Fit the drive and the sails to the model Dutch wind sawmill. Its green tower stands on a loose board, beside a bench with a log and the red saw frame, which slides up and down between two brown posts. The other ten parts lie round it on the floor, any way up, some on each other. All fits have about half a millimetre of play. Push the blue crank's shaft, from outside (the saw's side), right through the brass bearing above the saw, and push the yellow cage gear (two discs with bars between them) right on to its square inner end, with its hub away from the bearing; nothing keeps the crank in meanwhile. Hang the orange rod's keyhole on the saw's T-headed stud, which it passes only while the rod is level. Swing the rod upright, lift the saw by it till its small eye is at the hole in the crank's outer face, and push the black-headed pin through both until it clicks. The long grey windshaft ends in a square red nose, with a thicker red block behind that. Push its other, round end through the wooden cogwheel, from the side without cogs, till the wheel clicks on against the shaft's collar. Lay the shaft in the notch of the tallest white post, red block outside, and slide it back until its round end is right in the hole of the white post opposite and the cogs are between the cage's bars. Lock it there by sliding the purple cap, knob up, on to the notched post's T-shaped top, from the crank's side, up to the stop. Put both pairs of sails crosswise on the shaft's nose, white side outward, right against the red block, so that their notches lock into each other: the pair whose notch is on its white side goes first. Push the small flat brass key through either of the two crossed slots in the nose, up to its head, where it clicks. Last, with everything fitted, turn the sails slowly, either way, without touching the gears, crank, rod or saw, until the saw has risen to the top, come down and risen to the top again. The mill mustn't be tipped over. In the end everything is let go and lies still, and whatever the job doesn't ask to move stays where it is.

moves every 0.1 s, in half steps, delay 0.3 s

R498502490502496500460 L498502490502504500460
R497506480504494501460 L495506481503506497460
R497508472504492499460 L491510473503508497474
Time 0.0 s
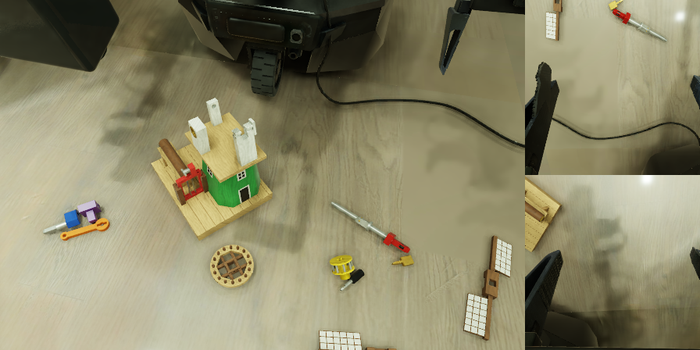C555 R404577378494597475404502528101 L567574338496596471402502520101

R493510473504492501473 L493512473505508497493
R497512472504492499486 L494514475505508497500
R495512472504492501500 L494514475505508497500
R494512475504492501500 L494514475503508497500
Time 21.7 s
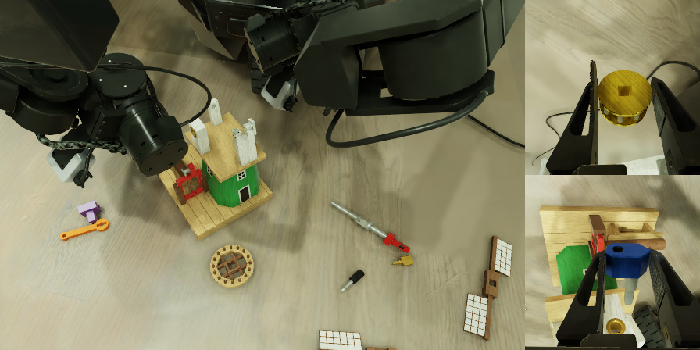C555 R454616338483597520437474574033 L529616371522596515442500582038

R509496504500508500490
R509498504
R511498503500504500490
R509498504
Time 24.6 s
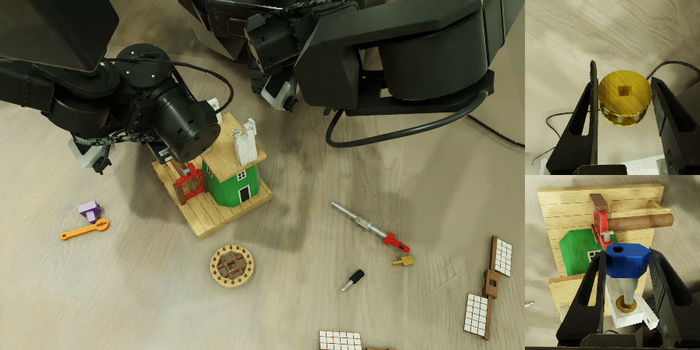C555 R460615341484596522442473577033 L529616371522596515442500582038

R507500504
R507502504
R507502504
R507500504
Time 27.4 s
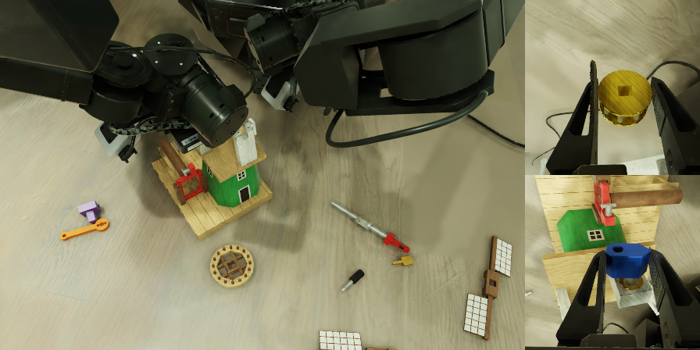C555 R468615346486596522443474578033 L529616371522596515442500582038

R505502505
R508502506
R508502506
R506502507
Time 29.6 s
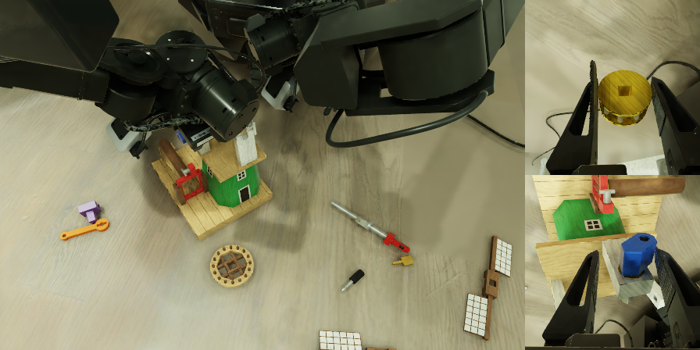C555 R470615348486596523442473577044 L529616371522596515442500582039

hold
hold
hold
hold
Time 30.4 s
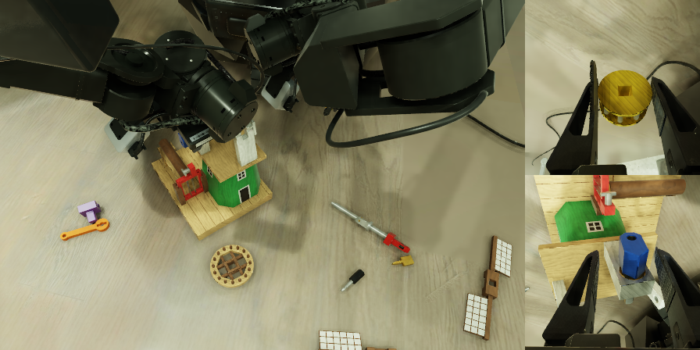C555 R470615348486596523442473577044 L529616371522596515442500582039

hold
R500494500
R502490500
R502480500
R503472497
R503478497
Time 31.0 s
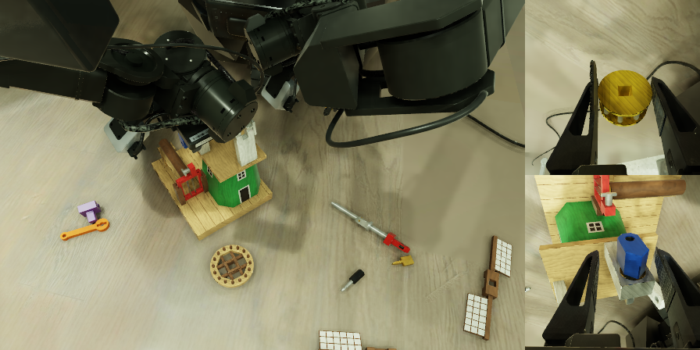C555 R470614348485596522443473577044 L529616371522596515442500582039

R501478498501500498490
R498474499503500497490
R499478496501500498494
R496486493506502492500
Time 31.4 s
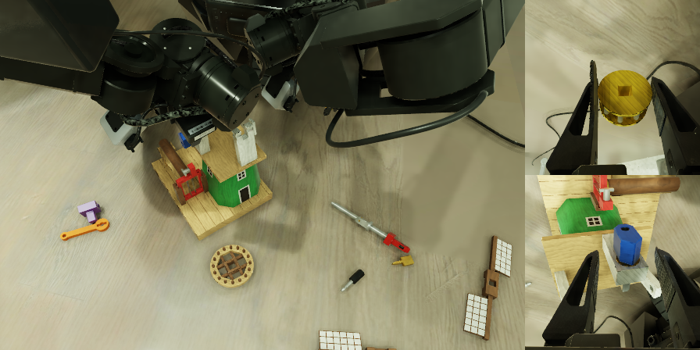C555 R470610348486596523442473577039 L529616371522596515442500582039

R490492494512502489500
R483496490515504486500
R481506490516506483500
R484510494515508478500
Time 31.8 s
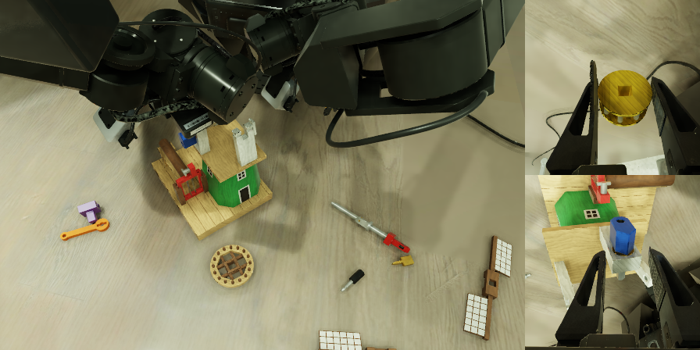C555 R469606347491596527441473576034 L529616371522596515442500582039

R487512497516508473500
R487512499515508471500
R487512499515508471500
R488512501517508469500
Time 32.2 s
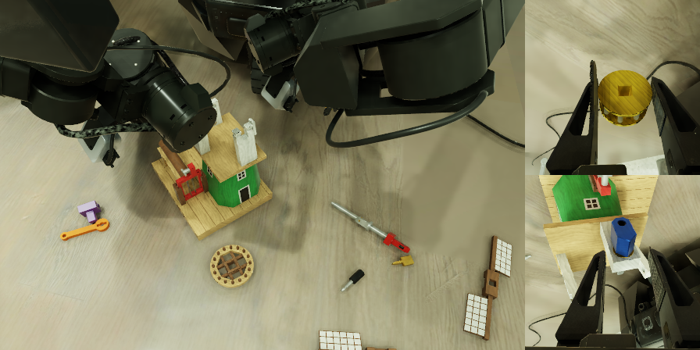C555 R468607345509592539439475575034 L529616371522596515442500582039

R490514501517510469500
R489514499515510471500 L490498501
R488514501515508471500 L482496501500498502490
R490512501513506478500 L471494499
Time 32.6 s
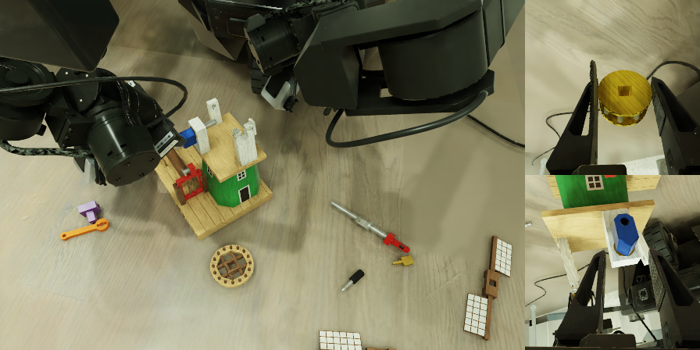C555 R467609345533581548437481576034 L529616371522596515442500582039

R489512499509504487500 L469492500
R496506499507502488500 L465492499499498502490
R496506501507502488500 L465492501
R497508503507502488500 L467492500499498502490
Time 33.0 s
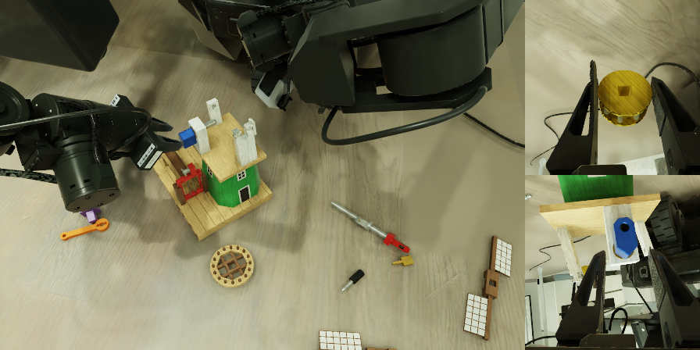C555 R466611345548570552438486577034 L525614371521597515442500581039

R497508505507500494500 L479496499
R498506507507500494500 L479496499
R500504506506502490500 L475496498500498502490
R497508505506502492500 L467496498
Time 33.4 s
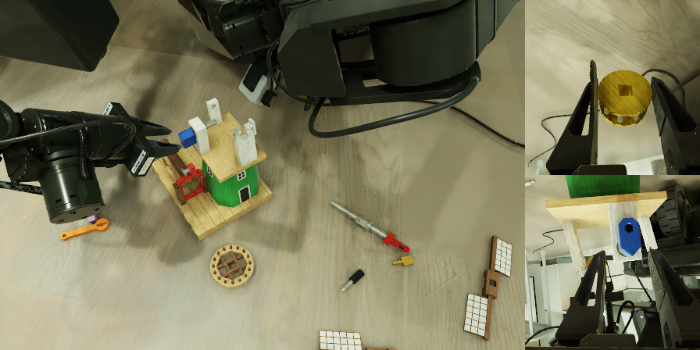C555 R465612344554565553438488577034 L519613371520597515441500581039

R498508507508500492500 L467494498
R500506506508500492500 L467494500
R497506505506500492500 L467494498499498502490
R497506505506500490500 L467496498
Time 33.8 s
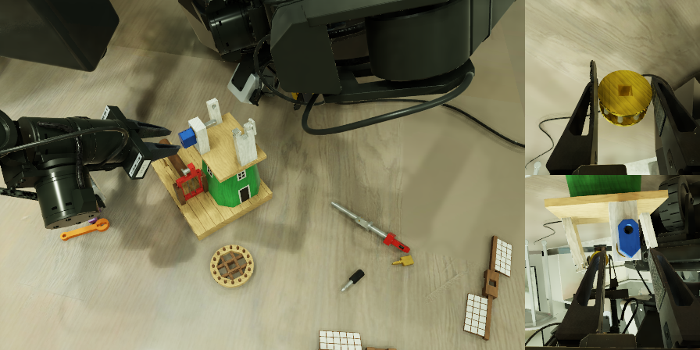C555 R465612344560558555438491578034 L513612371519597515441499580038

R497506505505500495500 L479498499
R498508507507500496500 L479500497
R500504506508502492500 L475500492
R499506504508502490500 L468500489500498500490
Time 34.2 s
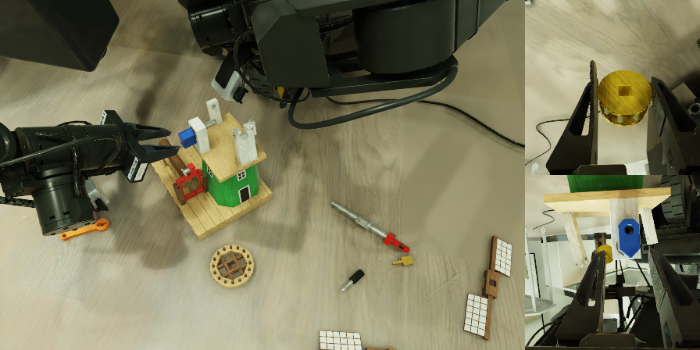C555 R465612344563554555438492578034 L509611371518597515440499580038

R497508505508500490500 L468502489
R497508505508502492500 L467502490501498498490
R498508507508502492500 L467502492
R500506506506500492500 L471500493
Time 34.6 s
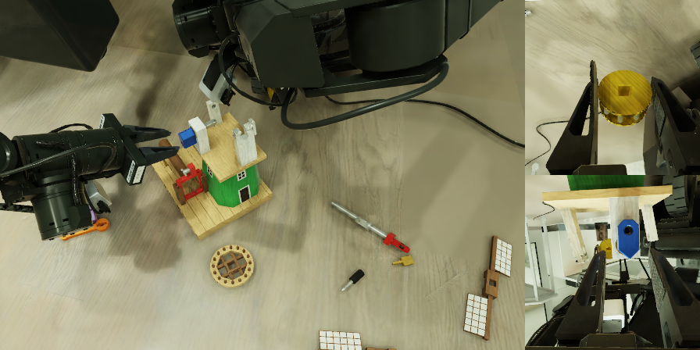C555 R465613344568547556439494579034 L504612369519597515440499580038

R499506504506500492500 L473502490
R499506504508502490500 L472506488501500498490
R497508505508502490500 L472508486
R497508505508500490500 L474508486501500498490
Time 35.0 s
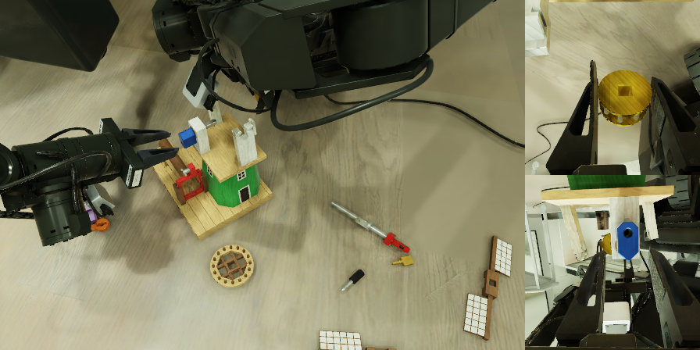C555 R465613344572540557439496580034 L498612367520597515440500580038

R497506505508500492500 L476508485
R499506504508502492500 L478510487501500496490
R499506504506502492500 L483510490
R499506504505500497500 L490508494
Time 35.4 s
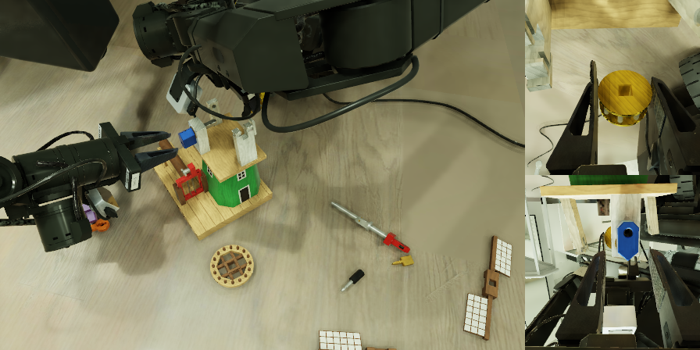C555 R464614344575533557440498580034 L493613365521597516441499581038

R497504505505500497500 L490506494
R499504504506502492500 L490506492
R497506505508502492500 L487508491
R498508507507500494500 L489508490501500498490
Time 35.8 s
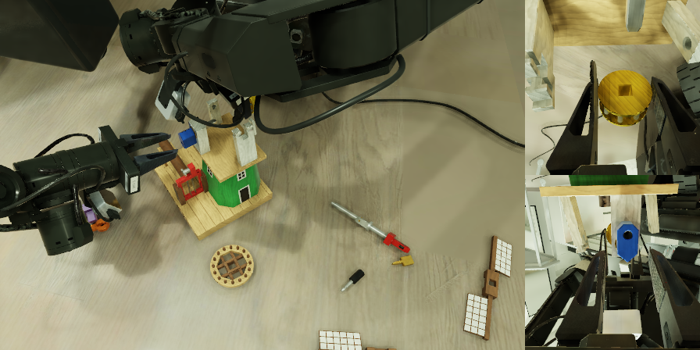C555 R464614344577528557441499581034 L490614363522596516441500581038

R499506504507500494500 L492506492
R500504502507500494500 L492506494
R499506504505502495500 L492506494
R499504504505502495500 L493506496501500496490
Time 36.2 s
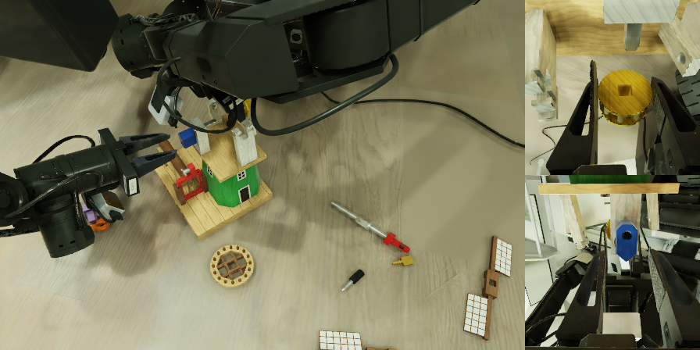C555 R464614344579523557441499581034 L488614362523596516441500581038

R497504505505500497500 L495506495
R499504504 L495506497
R499504504505500497500 L497506495
R499502504505500495500 L497504495
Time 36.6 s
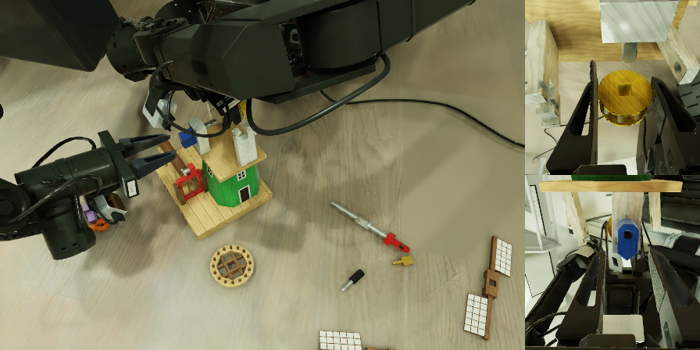C555 R464615344580519557442500581034 L486615361524596516442501582038

R499506504505500495500 L497504495
R501504504505502495500 L495504495
R500502500505502495500 L495506495
R498500500503500495500 L497506495
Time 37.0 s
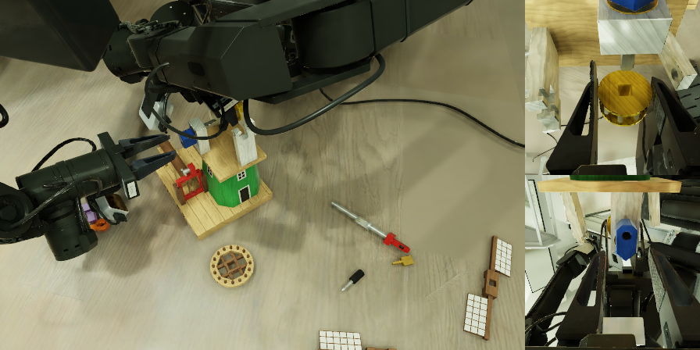C555 R464615345581515557442500582034 L485615360524596516442501581039

L497504495
L497504495
L497504497
L500504498
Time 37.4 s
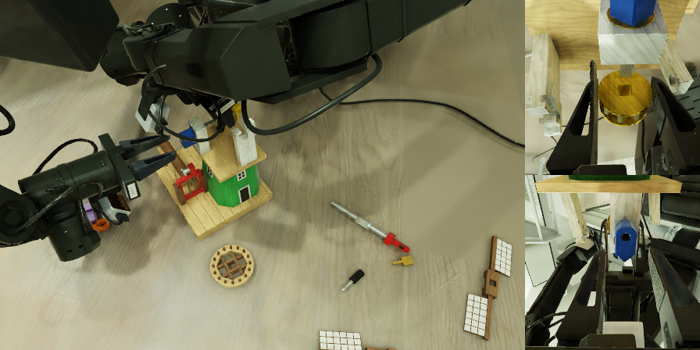C555 R463615345581513557442500582034 L484615359524596516442501581039

L500504498
hold
hold
hold
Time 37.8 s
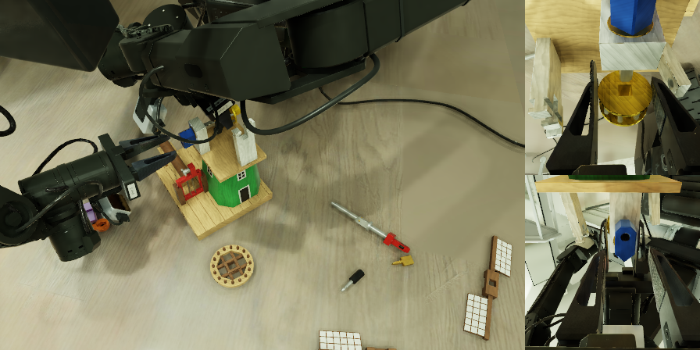C555 R463615345581513557442500582034 L484615359524596516441501581039

hold
hold
hold
R502500501501500498500
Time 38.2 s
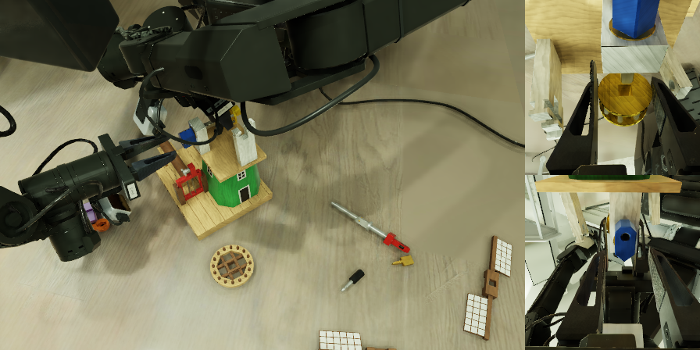C555 R463615345581512557442500582034 L484615359525595517441501581039

R503500503
R508502506503500497500
R510500508505500495500
R513500509504500493500
R515500509505500495500
R514498507503500495500
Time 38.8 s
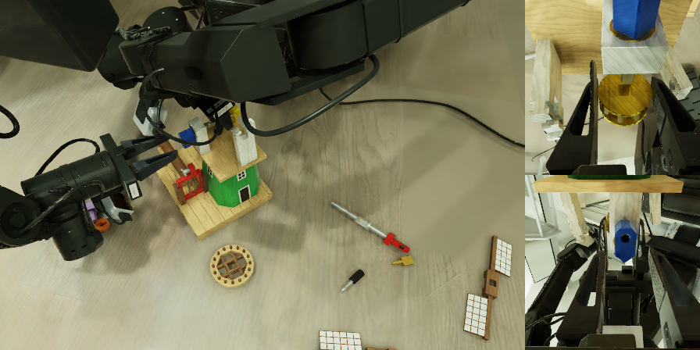C555 R464616346582509557443500582034 L484616359525595517441501581039

R511496503
R511496503503500495500
R511498503
R512498507501498496500
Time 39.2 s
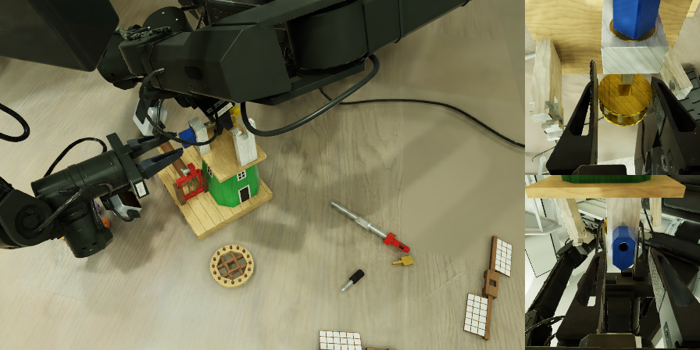C555 R466616347582506557443499582034 L484616359525595517441501581039

R512496505501498496500
R509496504
R509496504501500496500
R509496504
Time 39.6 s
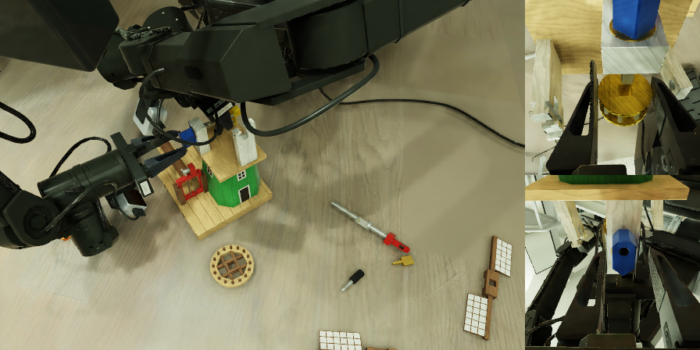C555 R467616348582504558442499582034 L484616359525595517441501581039

R510498506503500495500
R511496503
R512498505503500495500
R511496503
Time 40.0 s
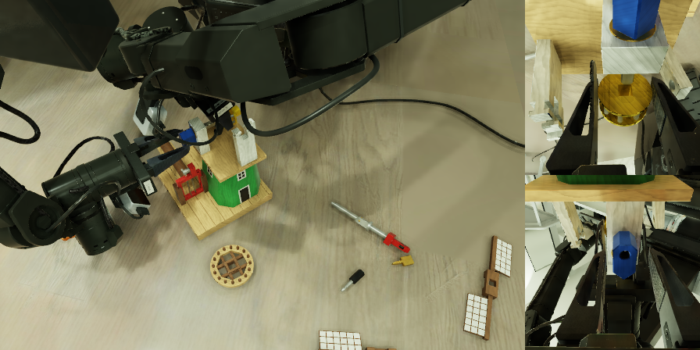C555 R468616349582502557443500582034 L484616359525595517441501581039

R507498504
R507496502
R509496502501500496500
R509496502501500496466
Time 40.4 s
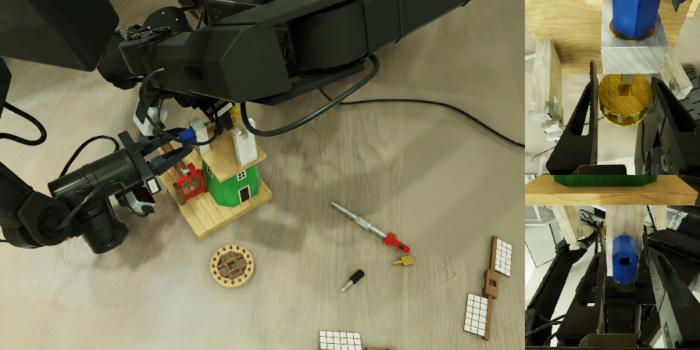C555 R469616350582500557443499582034 L484616359525595517441501581039

R507498502500498498466
R502496501500498500482
R502496501500498500482
R502496501500498500482
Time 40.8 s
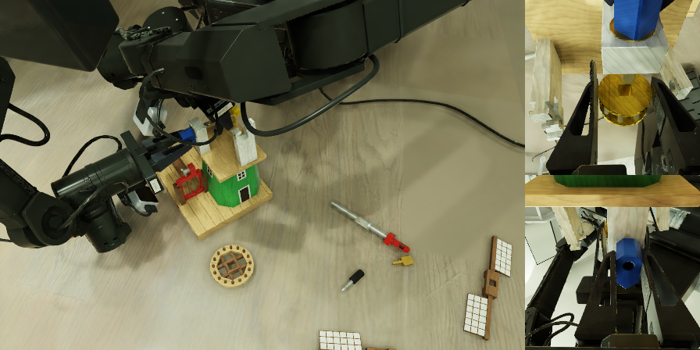C555 R470616350582498557443500582018 L484616359525595517441501581039

R502496501
hold
hold
hold
hold
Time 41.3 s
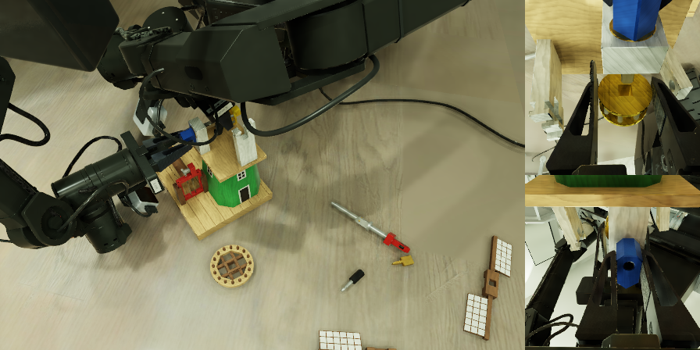C555 R470616350582499557443500582018 L484616359525595517441501581039

L498500499500498502490
L495502497501498506490
L495504497500496508490
L497502495500496508490
L500500498
hold
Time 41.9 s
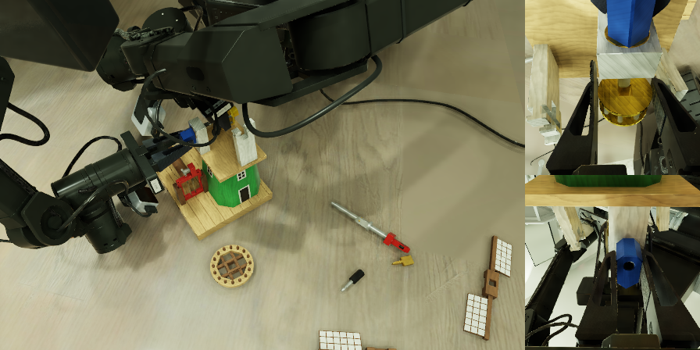C555 R470616350582499557443500582018 L482616359521596517440498580038

hold
hold
hold
L500500498
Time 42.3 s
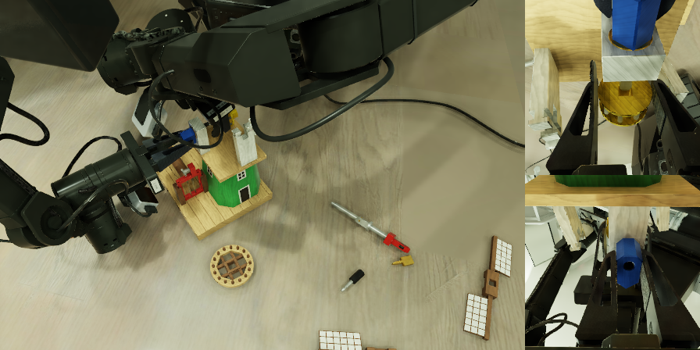C555 R470616350582499557443500582018 L482616359519597518440497580038

hold
L500500498
hold
L497500497
L495500497
L495500497
L495500495
L493502496
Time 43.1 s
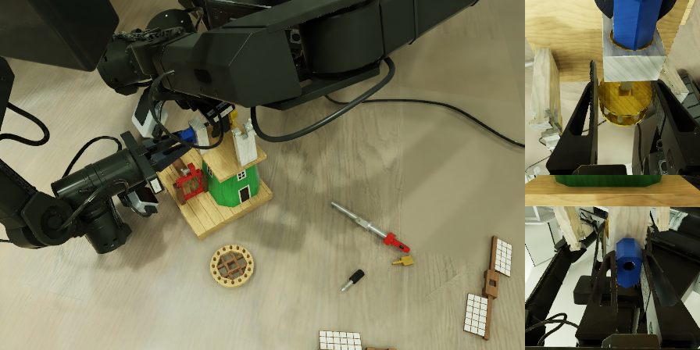C555 R470616350582499557443500582018 L482616358519597518440497580039

L493502498
L493502498
L495500495
L493500496
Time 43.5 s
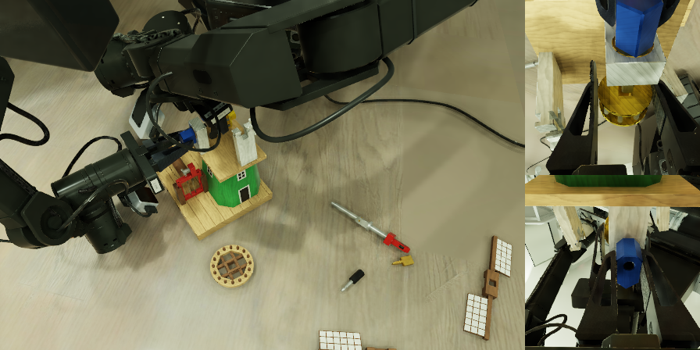C555 R470616350582499557443500582018 L481616357519596518440497580038

L495500495
L495500495
L493500496
L493500496
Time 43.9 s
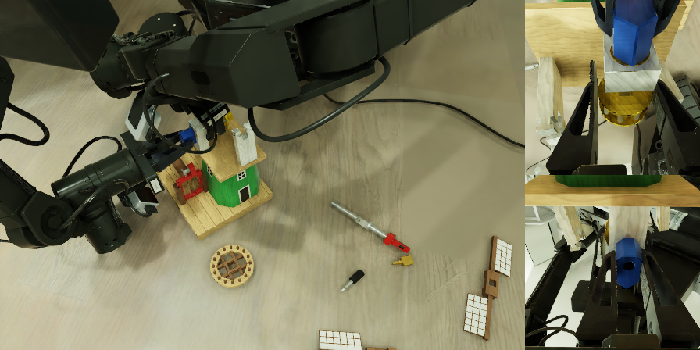C555 R470616350582499557443500582018 L480616357519596518440497580039

L492500494498500500490
L493500496
L493500496
L493500496
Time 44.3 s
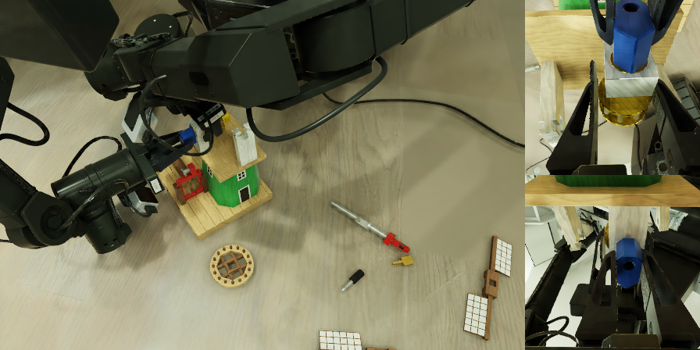C555 R470616350582499557443500582018 L479616356519596518440497580038

L492500494499500502490
L490500494
L490500494
L490500492
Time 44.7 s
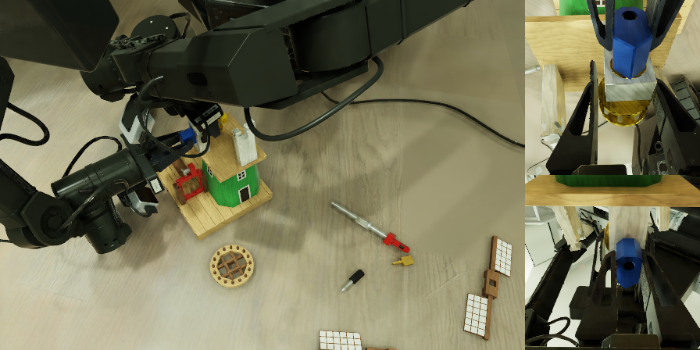C555 R470616350582499557443500582018 L478616356519596518441496581038

L490500492496500501490
L493500496
L495500497
L497500497
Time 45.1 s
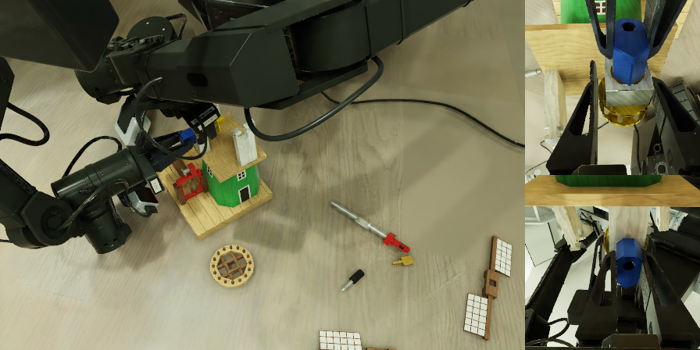C555 R470616350582499557443500582018 L477616355518597518440496580038

L497500497
L497500497
L497500497
L497500497
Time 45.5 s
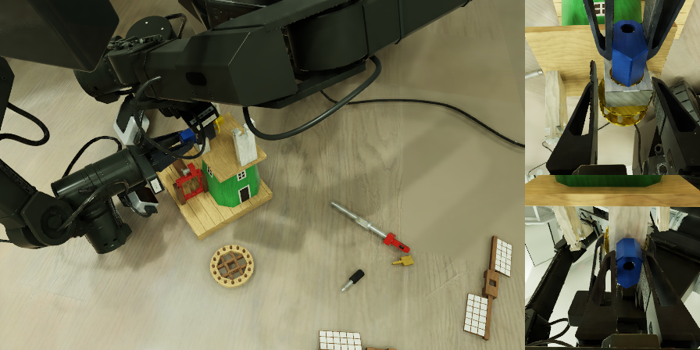C555 R470616350582499557443500582018 L477616355518597517441497581038

L500500500
hold
hold
hold
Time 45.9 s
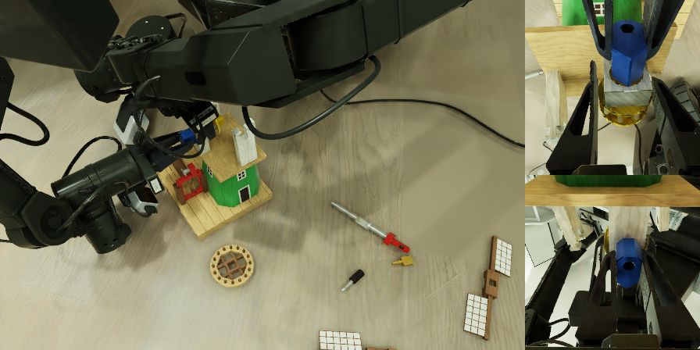C555 R470616350582499557443500582018 L477616355518597517441497581039

hold
R500500500500500498514 L500500500502500500514
R500500500500500498512 L500500500502500500512
R500500500500500500509 L500500500500500500509
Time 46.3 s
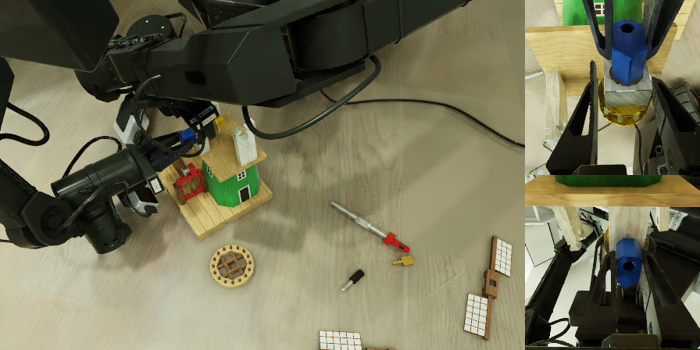C555 R470616350582499557443500582018 L477616355518597517441497581039

R495510495 L505500503
R494508493 L505500503
R495508495
R497506495
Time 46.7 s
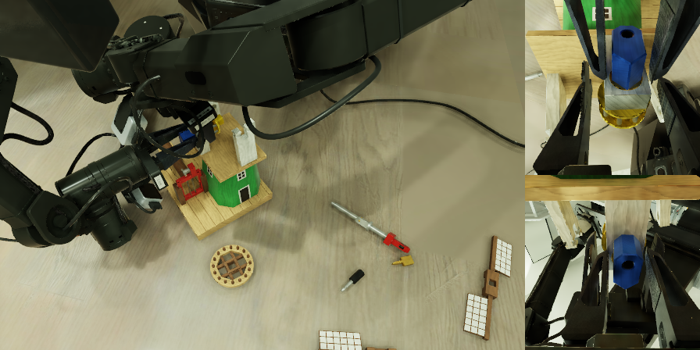C555 R471615351581496558441500581029 L476616354517597516440497580049

R497502497
hold
hold
hold
